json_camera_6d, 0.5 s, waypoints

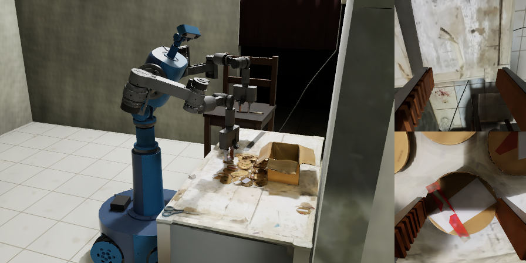R 161 127 2007, 0 94 34, -55 28 -79, 54. L 283 -126 2367, 0 94 34, -89 -15 43, 47. Base. Head -23 60. Camera 841, 0 -94 -34
{"right": {"position": [0.161, 0.127, 2.007], "rotation": [0.834, 0.184, -0.520, -0.551, 0.282, -0.785], "gripper": 0.054}, "left": {"position": [0.283, -0.126, 2.367], "rotation": [-0.454, 0.306, -0.837, -0.891, -0.154, 0.428], "gripper": 0.047}, "base": [0.000, 0.000, 0.000], "head": [-0.405, 1.050]}

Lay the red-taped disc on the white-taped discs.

{"right": {"position": [0.161, 0.140, 2.012], "rotation": [0.837, 0.186, -0.515, -0.547, 0.285, -0.787], "gripper": 0.047}, "left": {"position": [0.282, -0.126, 2.367], "rotation": [-0.455, 0.302, -0.838, -0.891, -0.155, 0.428], "gripper": 0.046}, "base": [0.000, 0.000, 0.000], "head": [-0.399, 1.047]}
